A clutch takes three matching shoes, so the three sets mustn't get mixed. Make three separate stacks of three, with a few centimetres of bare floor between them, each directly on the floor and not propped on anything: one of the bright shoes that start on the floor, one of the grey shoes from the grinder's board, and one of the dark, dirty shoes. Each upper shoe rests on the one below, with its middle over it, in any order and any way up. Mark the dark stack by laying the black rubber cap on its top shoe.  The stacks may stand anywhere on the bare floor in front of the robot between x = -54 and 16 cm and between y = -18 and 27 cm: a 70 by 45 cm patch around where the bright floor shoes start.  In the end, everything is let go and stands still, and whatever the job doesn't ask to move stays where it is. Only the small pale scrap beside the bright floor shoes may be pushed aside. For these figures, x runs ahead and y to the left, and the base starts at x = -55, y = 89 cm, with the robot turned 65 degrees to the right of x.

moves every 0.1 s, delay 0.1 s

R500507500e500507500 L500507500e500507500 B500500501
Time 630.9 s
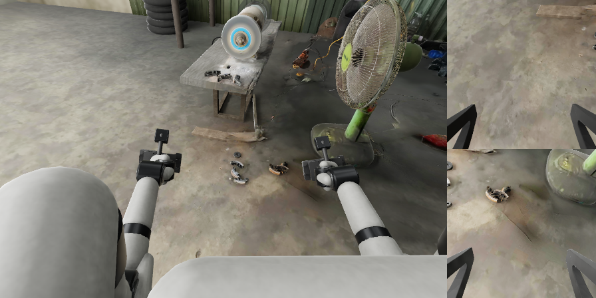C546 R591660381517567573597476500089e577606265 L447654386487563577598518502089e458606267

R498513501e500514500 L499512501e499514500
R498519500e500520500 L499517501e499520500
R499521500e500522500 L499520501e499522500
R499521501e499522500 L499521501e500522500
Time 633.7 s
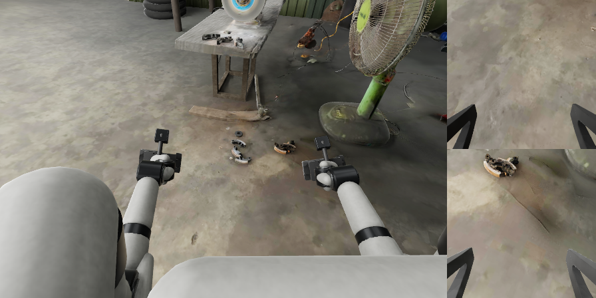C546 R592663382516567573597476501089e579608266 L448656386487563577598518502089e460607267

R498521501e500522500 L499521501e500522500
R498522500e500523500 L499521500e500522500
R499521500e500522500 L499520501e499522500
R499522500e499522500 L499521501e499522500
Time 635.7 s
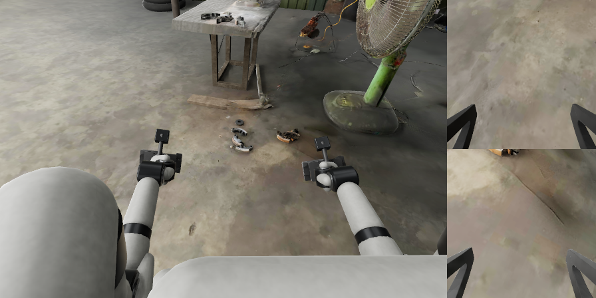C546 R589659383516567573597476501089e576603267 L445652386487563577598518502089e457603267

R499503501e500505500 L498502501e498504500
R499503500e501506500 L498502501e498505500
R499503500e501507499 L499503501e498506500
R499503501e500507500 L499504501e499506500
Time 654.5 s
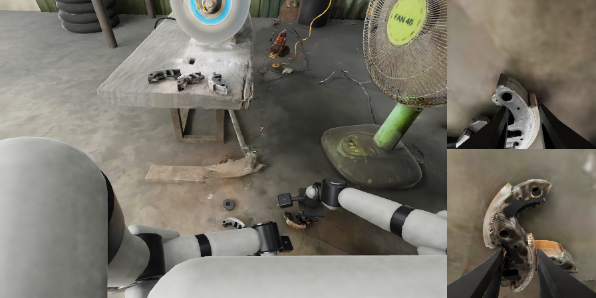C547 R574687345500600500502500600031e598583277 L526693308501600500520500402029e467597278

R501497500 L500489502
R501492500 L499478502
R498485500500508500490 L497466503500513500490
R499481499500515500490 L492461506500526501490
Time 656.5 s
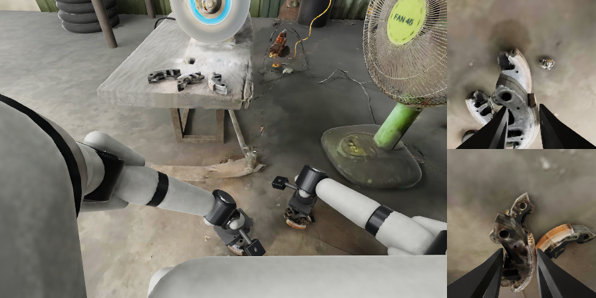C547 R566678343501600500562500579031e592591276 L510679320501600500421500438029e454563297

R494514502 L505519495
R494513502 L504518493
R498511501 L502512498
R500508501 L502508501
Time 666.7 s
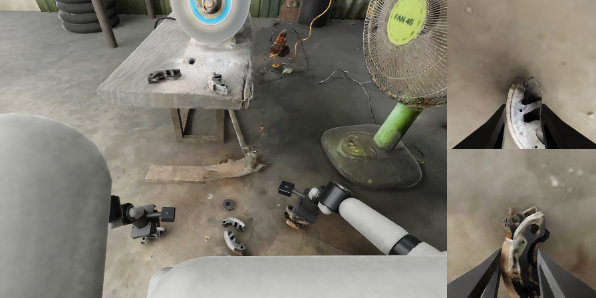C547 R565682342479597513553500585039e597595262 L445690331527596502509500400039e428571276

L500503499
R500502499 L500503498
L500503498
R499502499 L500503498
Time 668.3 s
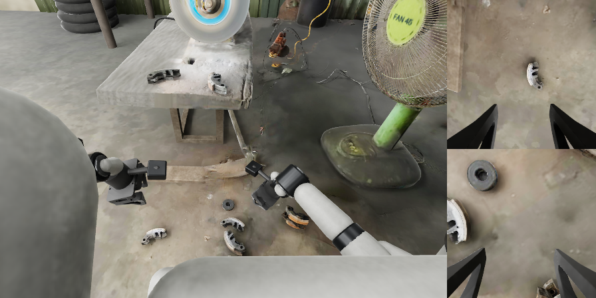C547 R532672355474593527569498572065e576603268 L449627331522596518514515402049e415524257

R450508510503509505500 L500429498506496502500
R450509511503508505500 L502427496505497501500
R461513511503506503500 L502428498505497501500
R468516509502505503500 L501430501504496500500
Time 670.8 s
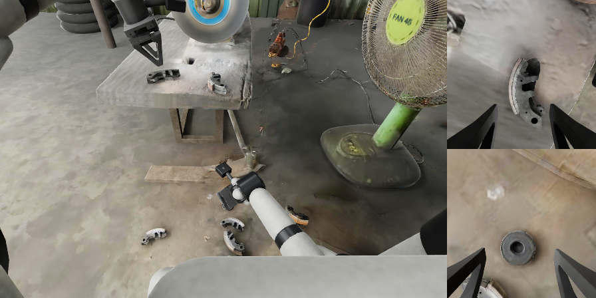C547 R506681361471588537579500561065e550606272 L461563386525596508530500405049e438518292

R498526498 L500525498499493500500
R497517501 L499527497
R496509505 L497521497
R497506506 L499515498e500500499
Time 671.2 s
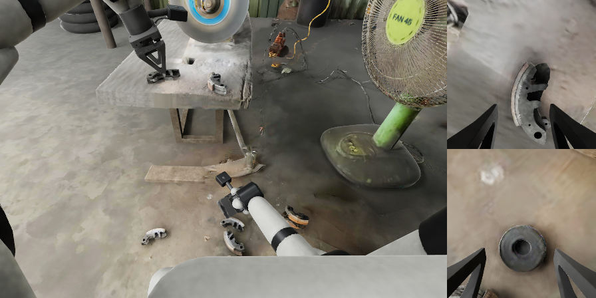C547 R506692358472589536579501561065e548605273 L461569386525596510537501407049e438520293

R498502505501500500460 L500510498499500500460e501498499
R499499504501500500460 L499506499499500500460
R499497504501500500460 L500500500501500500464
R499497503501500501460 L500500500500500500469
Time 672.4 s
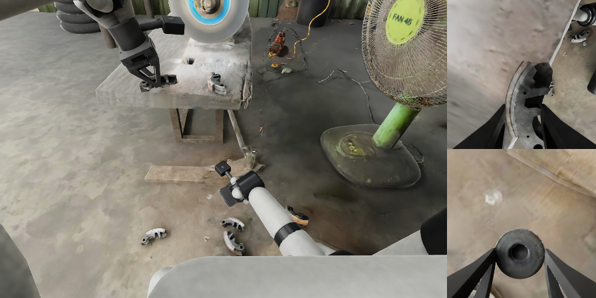C547 R506679362471588538578499563046e552605272 L461569366525596515534506406032e426513274

R530471487499490499490 L473507432510497504490
R536475487500489499490 L478515437509498504490
R545483487500489499490 L477538450506498503490
R547490483499487499490 L478554461503498502490
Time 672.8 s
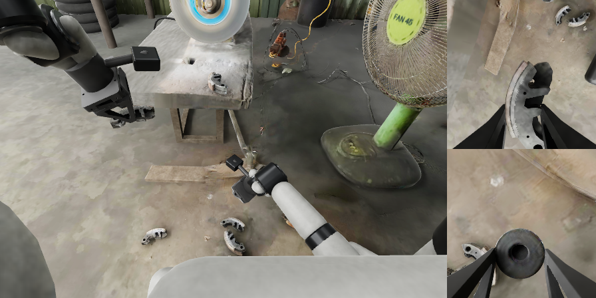C547 R517667358466588533569500572046e569605268 L453574339520594527536519409032e419506246

R548497482499487499490 L479567476
R550499484499488499490 L482573483497499501490
R550501485499488499490 L487575491496500500490
R549502482499487500490 L486576496495500500490
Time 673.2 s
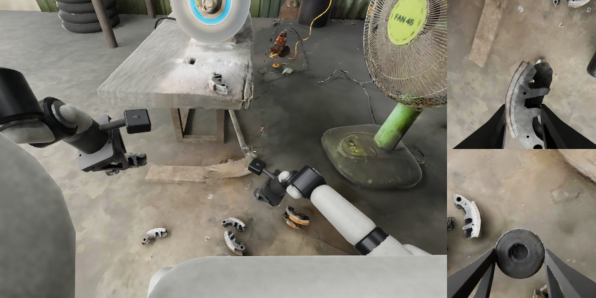C547 R535664352461588527556499583046e589600264 L446599330518594528537520409032e418510242

R549503482499487500490 L489575496493501498490
R548505480498488499490 L491574495492501497490
R546507478498489499490 L492576496493500497490
R547506479499489500490 L492578496493500497490
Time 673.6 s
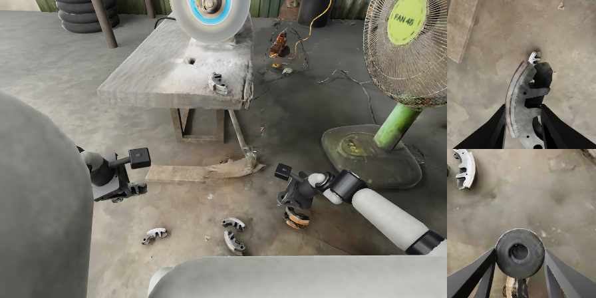C547 R555664348458588521541498591046e603591259 L440627329520596520538511408032e415522255

R542507481498491500490 L494577498494501497490
R537510482497494499490 L494577498494501497490
R523511486498496500490 L497576497495501497490
R515511489498498500490 L499575496496501498490e509563514
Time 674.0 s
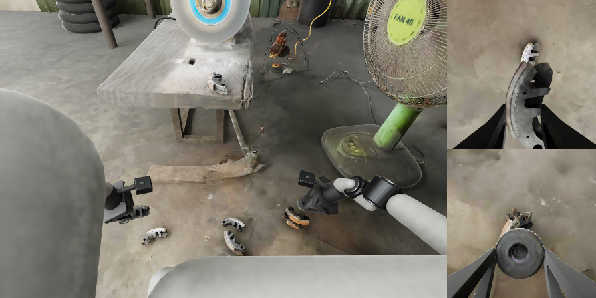C547 R570665343456588517530497595046e611585255 L434657329522597513538504408032e416540266

R506508492 L505558494496501498490e509551507
R502505495 L507544491497500498490
R500502497 L506523493
R500502497 L501507501
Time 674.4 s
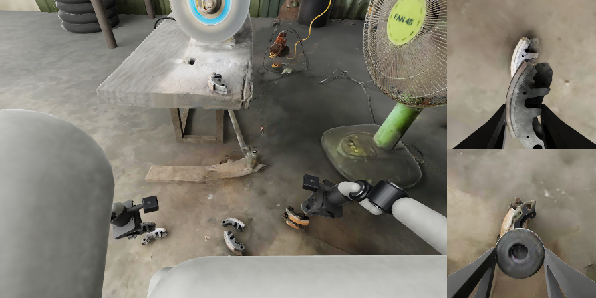C547 R572667342456589515529498596046e612584254 L435678327524597509538499407032e419558270

R500502497 L500499504
R500502497 L500499504
R501502498 L501499503
R501502498 L500499503
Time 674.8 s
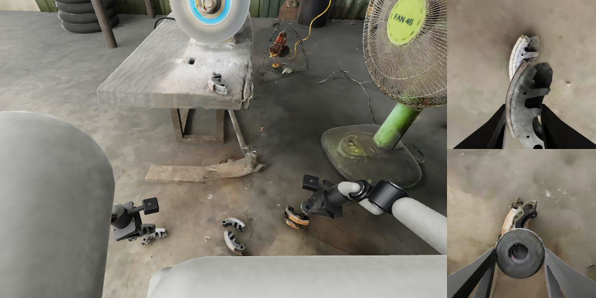C547 R572667342456589515529499596046e612584254 L435679327524597509538499408032e419559270

R501501499
hold
hold
hold
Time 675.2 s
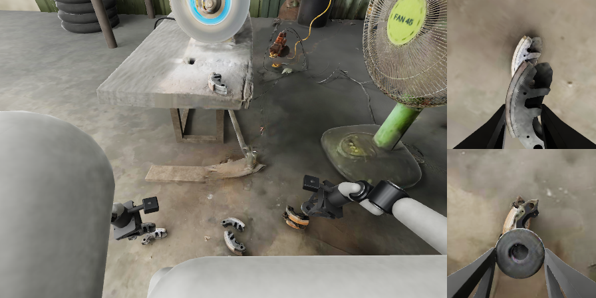C547 R572667341456589514529499596046e611584254 L435678327524597509538499407032e419559270

R491503501 L508503503500501500490
R482505502 L515504507
R479513502 L518512508500502500490
R480519503 L515519507500503500490
R492518506 L507521501
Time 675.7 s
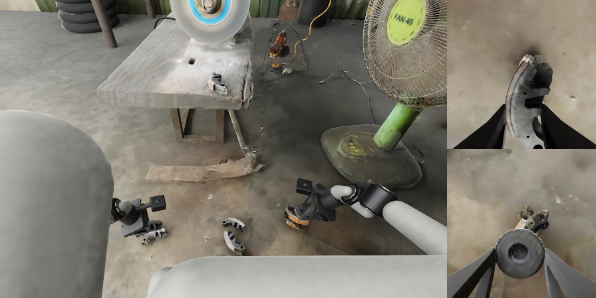C547 R567671340455589512529501596046e609587255 L440680331524596510535501406032e421562272

R495514505 L505520495
R498509505 L503517492
R498507504 L502512495
R497504503501499500518 L503507496499500499518
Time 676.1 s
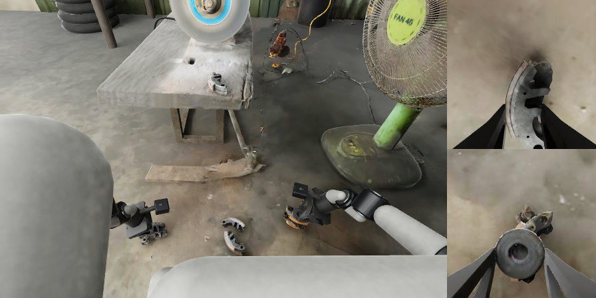C547 R567676340456589513530501595046e606590256 L441686331524597510534501406032e424567273

R497501503501499500518 L501503499499500499518
R498500503501499500516 L501503498499500500517
R498500503 L500504496
R498501502 L501503496
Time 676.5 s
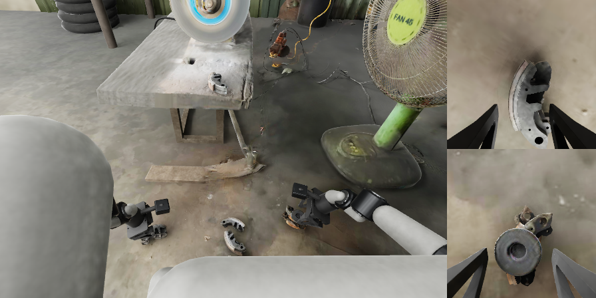C547 R566677341455588513529501596061e605590256 L441686331525596510534500406048e424568273

R498500502 L501503495
L500503496
R499495501 L499489497
R499489501 L500475497
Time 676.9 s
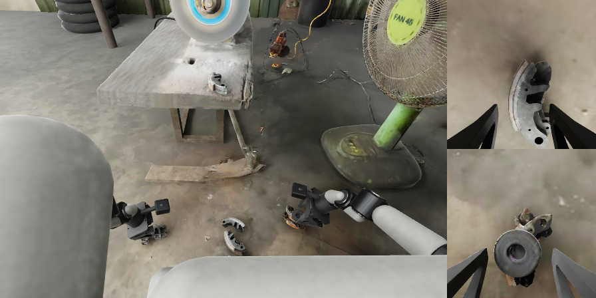C547 R566677341455588513529501596061e605590257 L441686331525596509534500406048e424566273

R486485501500500498500 L501450501500506502500
R475485500499501496500 L499434504501511505500
R460489500498500493500 L502424505503514507500
R454491503498500492500 L504423504505515509500
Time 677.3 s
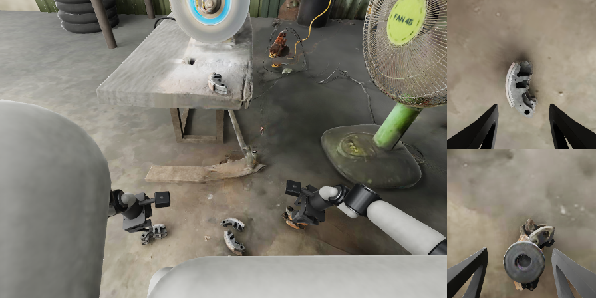C547 R560673340460591511530501595061e605590258 L444667330523597506524500403048e419552271

R450492506499500491483 L507427500505516510500
R451492508499500490483 L508430500505517510500
R452494508498500490491 L510428500507518511500
R454497506497501490500 L512426500508519512500
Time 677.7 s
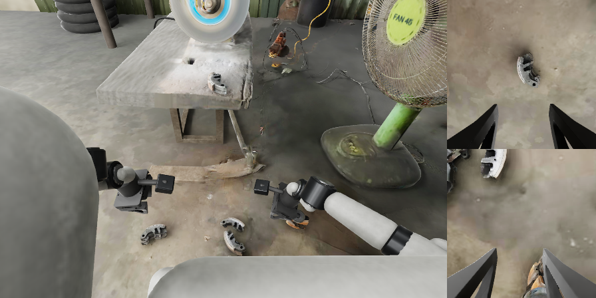C547 R541671340474596508529500596043e596593267 L448639330511599508499508400048e416531264

R454499506497501490500 L513427500508519512505
R451500505497500490500 L511430501507518512505
R452504505497500491500 L512429499506519511500
R453508505497500491500 L515427498505521511500
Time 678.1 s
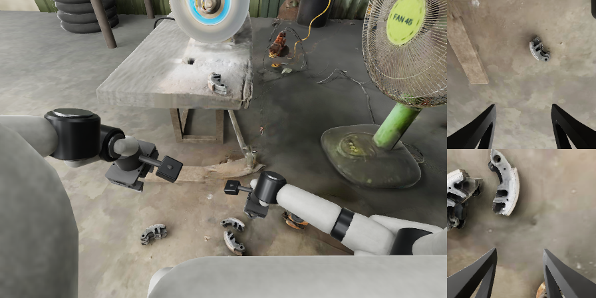C547 R524673341489599504530500595044e579594280 L454610329498599516470515406052e417515254

R463515503497501493500 L516428499504521510500
R469519501498500495500 L516430501503521510500
R483517501 L518429507502521509500
R493515500499501498500 L523430509500521508500
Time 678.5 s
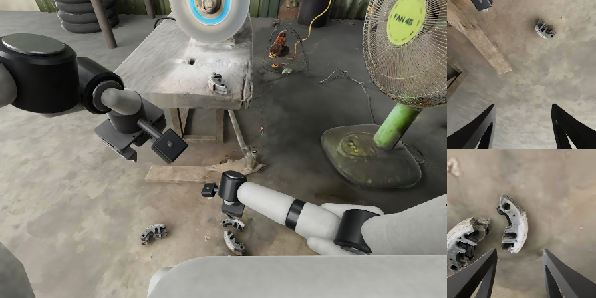C547 R510678342499600501530500596044e561593287 L461583329490597521442512419052e420506245

R499509500 L529439520499521506500
R501505499 L532448529498520505500
L537470544497520504500
L542488554497521504500
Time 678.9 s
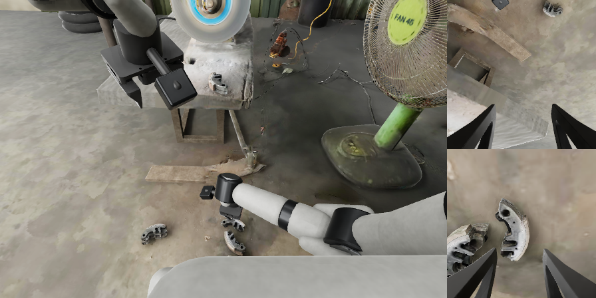C547 R510681342501600500530500595044e557593287 L471558339488596524421505439052e423504255

L542505559499520504500
L541511557501519503500
L539512557502517502500e537518556
L539511558503515501500e543515550
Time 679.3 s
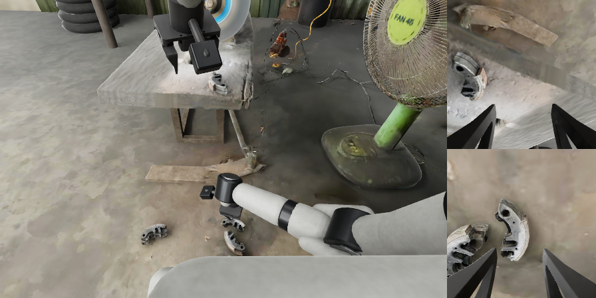C547 R510681342501600500531500595044e557593287 L484557363489595528408501461052e431510280

L532514541503512501500
L526514525502509500500
L513509510501505499500
L503506504e504500502
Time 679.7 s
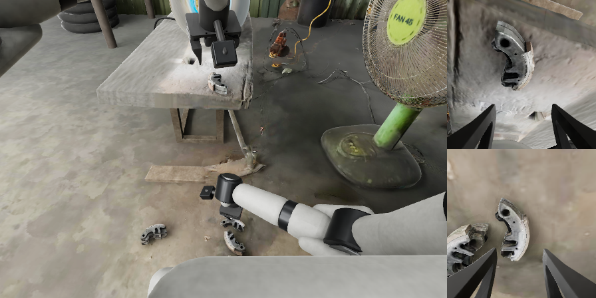C547 R510681342501600500531500595044e557594287 L494561379491594533404500474052e443515294

Le502497499
hold
hold
hold
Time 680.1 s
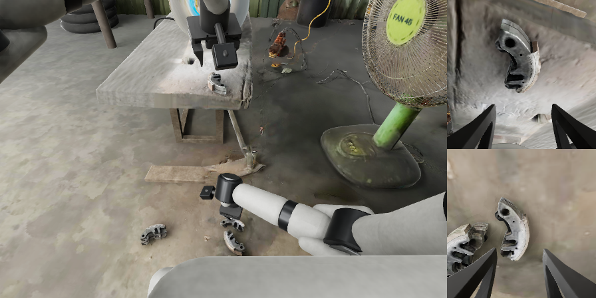C547 R510681342501600500531500595044e557594287 L495562379492594533403501474052e444515294

hold
R499508499
R498515498
R497518495
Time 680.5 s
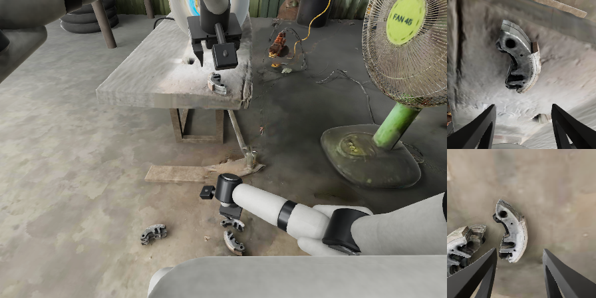C547 R510682343501600501531499595044e556594287 L495562379492594533403501474052e444515294

R497517494
R497509498
R499503499
hold
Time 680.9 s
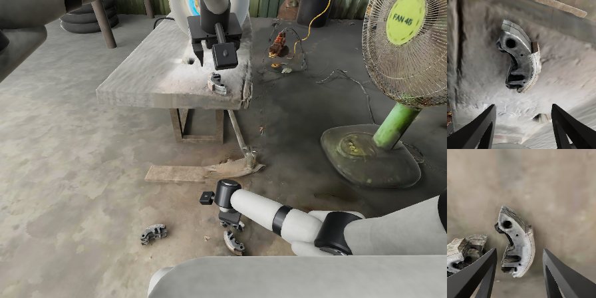C547 R509688341501600500531500595044e553595286 L495562379492594533403501475052e444515294

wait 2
R501503501 L500502496
R502505502 L501504492
R502508502 L502508489
R501510500 L504509489
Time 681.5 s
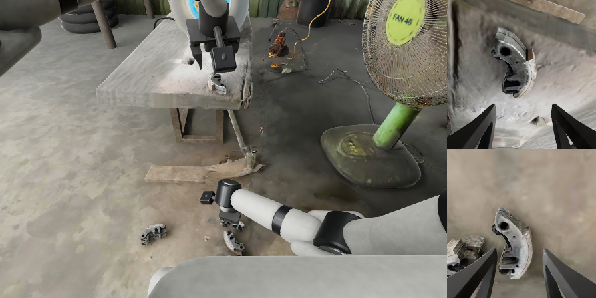C547 R509688342501600500531500595044e553595286 L494563377492594533403501474052e442515293

R499511498 L502513493e498496495
R498510498 L500515497e500498498
R498509499 L501515500
R499507500 L500514502
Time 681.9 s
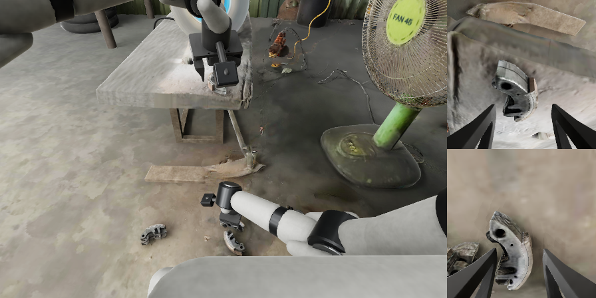C547 R510692342501600500531500595044e550595286 L495569374492594532403501475052e441514292

R499504499 L501513501
R499502498 L500515499
R499502499500500500460 L500509500500500501460
R499501499500500500460 L501503500500500500460
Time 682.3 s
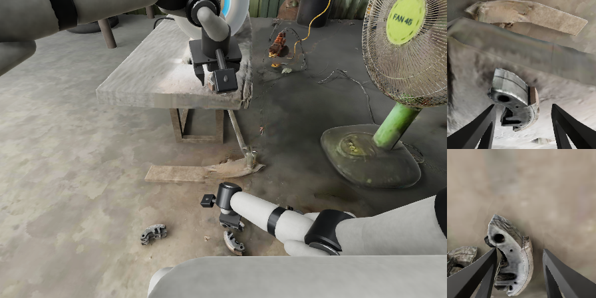C547 R510693342501600500531500595038e549595286 L495572375492594533403501475046e441515292

R500501499500500500469 L501501500500500500461
R500501500500500500469 L501501501500500500468
R500502499500500500469 L501501501500500500468
L501502500500500500468
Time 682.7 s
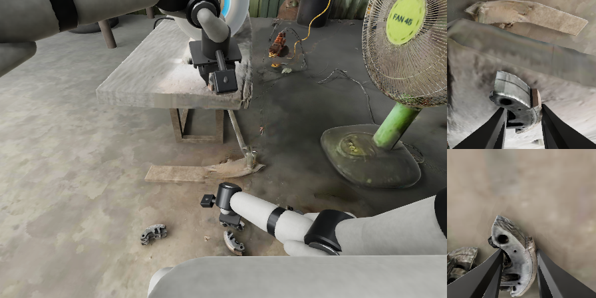C547 R509693342501600500531500595032e550595286 L495572375492594533403501475032e440515291

R500489500 L496496490500498500490
R500478500 L489489482500494500490
R499463499499493501490 L475489461500488501490
R503454503500487500490 L464490447501483501490
R505462505501475499490 L458490440501480501490
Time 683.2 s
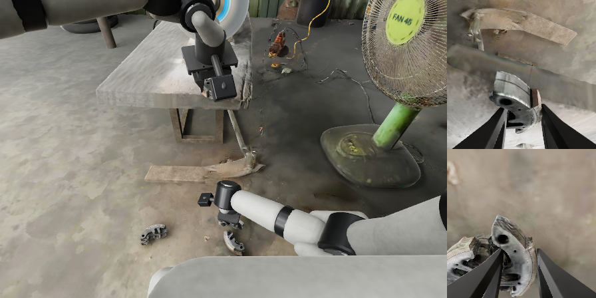C547 R508684339499600499525501597032e556594286 L491572363490595530406501465032e435511283

R506476503501466499490 L456490442502478501490
R507486496500462499490 L457501447502477501490
R507486495500461499490 L459513451502477501490
R505487496501463499490 L460533464502475501490
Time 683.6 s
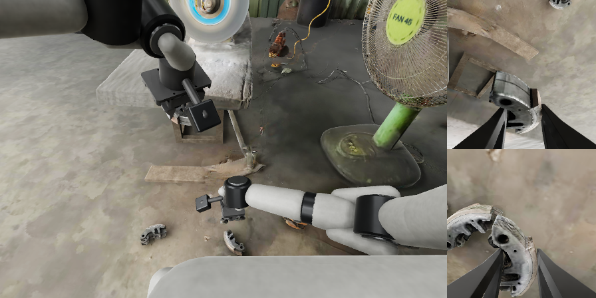C547 R508675338499600500478500597032e569585292 L475573339480595526420500439032e426504262

R504488497501464499490 L463546475502475501490
R504491495501462499490 L470557486503475500490
R504492493501460499490 L474563491504474500490
R504493493502461499490 L479567497504475500490
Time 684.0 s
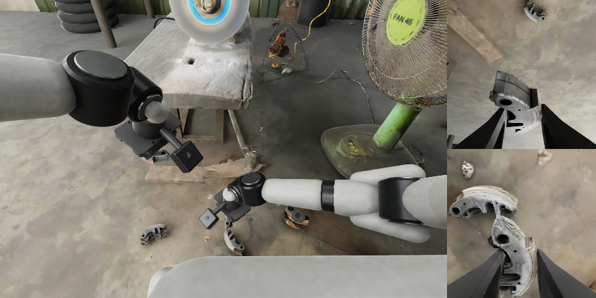C547 R508672335499600499430500572032e576577295 L461593329470594519448501414032e423508257

R504495494502462499490 L482568502504476500490
R503496495502463499490 L481567504502476500490
R504497495502463499490 L484567501500477499490
R503498494502462499490 L485568502499477498490
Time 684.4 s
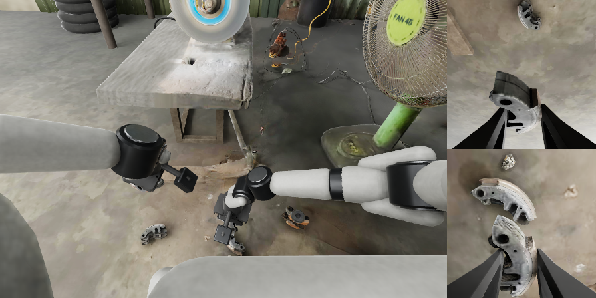C547 R509671330499600499403499525032e577570298 L452619329464593511481504402032e423523271

R499497493502461500490 L484569503499477499490
R498498492502461500490 L485572501498478499490
R499499491501461500490 L487573498497479498490
R499501491501462499490 L490572498497481498490
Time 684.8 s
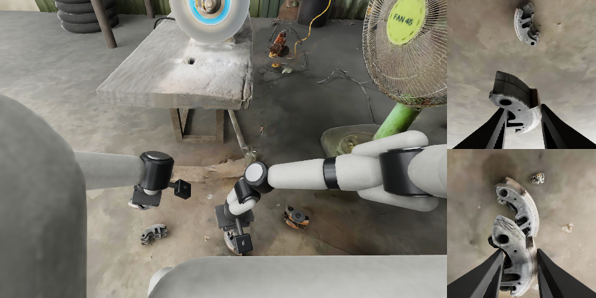C547 R509671325499600500405499470032e573566301 L445646331464593498513503401032e425545280

R498502491502464500490 L492570497497483499490
R497503495502474500490 L498554497498489499490
R499504498501483500490 L504538498499493499490
R500503503501491499490 L505517502
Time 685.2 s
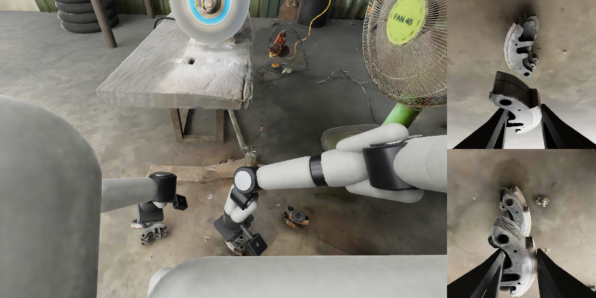C547 R508673321498600500426499433032e567564303 L441671328466593487533499406032e430564282

R501501502501497499490 L503504507
R500499503 L500499506
R501499502 L500498506
R501499503 L500498506
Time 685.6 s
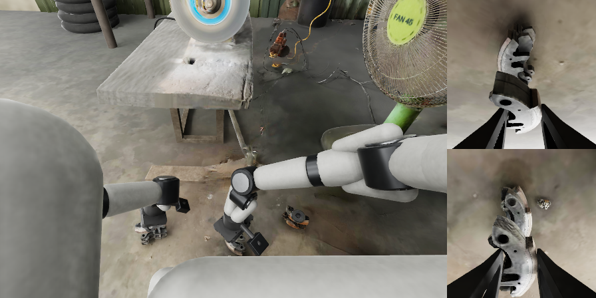C547 R508673321499600500429499430032e565564303 L442674328467594486535498406032e432568282

R501499503 L500498505
R501500503 L500498504
L500499503
L499499503
L499500502
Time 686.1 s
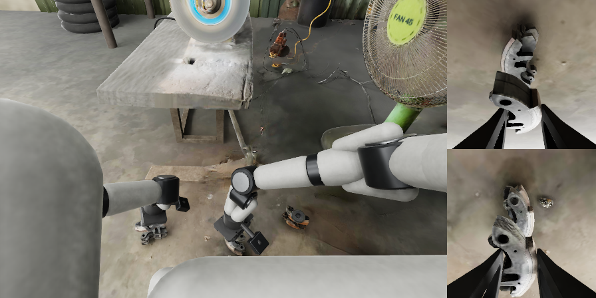C547 R509673322499600501429500430032e565564303 L442673329467594487535499406032e432568283

hold
hold
hold
R503510495500507500490 L501511502500498500490
R505520490500515500490 L501522504500496500490
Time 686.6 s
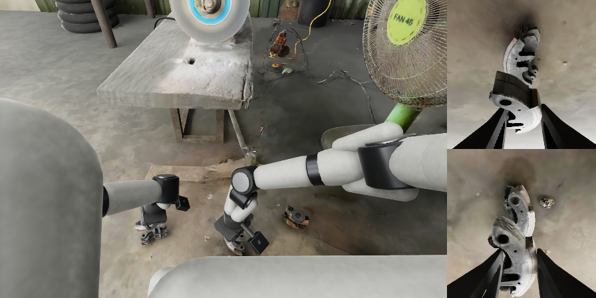C547 R508673322499600502428501430032e566564303 L442673330468594487535499406032e433568283

R504523488498512500490 L501523501
R503521489497504500490 L504522493
R498512498 L502516494
R493506500 L500510498
